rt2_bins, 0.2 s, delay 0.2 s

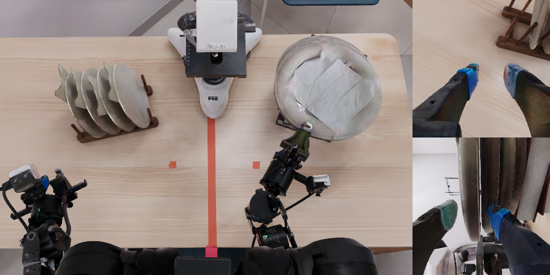R 316 -207 183, 86 -52 0, 0 1 -100, 34. L 231 346 154, 78 24 -58, 39 -91 15, 26. Camera 7 3 998, 34 1 -94, -2 -100 -1

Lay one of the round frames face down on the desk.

0 128 128 129 128 128 128 255 128 128 128 128 128 128 188
